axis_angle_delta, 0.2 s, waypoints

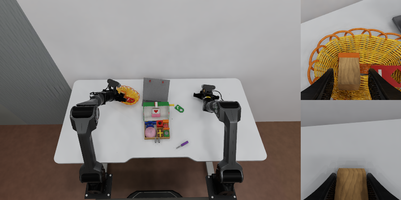R 569 -323 13, 86 -11 -50, -14 -99 -1, 31. L 508 238 70, 64 -31 -70, -44 -90 0, 42. Camera -156 42 1027, 54 0 -84, 1 -100 0

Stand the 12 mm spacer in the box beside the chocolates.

right position: -1.8 0.5 3.0; rotation: 0.47 -0.65 0.60 0.3; gripper: 1.8
left position: 0.0 0.0 0.0; rotation: 0.07 0.85 0.53 0.1; gripper: 4.3
